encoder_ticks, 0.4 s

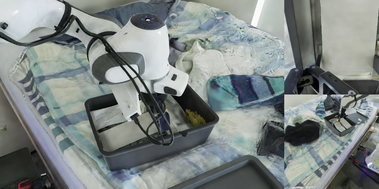R joints -13 -3 1 -128 8 134 -7, 544 -102 129, 14 6 -99, 20 98 9, 85. Camera 216 -528 672, 42 65 -63, 84 -55 0
1900,2019,2055,587,2141,3577,1966,85

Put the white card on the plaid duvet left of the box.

1899,2024,2054,684,2136,3443,1980,60
